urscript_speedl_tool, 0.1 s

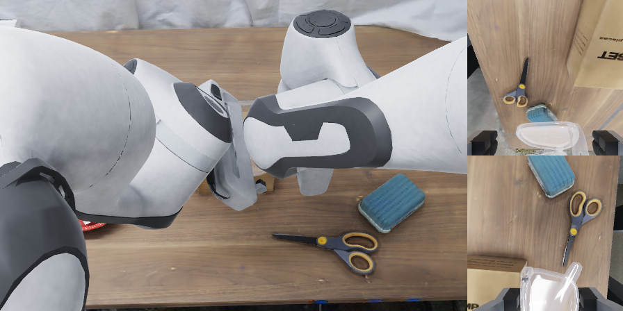R 106 673 470, 0 100 0, 12 0 -99, 43. L 35 673 458, 64 77 8, -12 0 99, 77. Camera 874, 0 82 57, 100 0 0

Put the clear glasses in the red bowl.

speedl(in_tool([0.000, 0.000, 0.000, 0.00, 0.00, 0.00]), a=5) # right
rq_move(135) # right
speedl(in_tool([0.000, 0.000, 0.000, 0.00, 0.00, 0.00]), a=5) # left
rq_move(1) # left
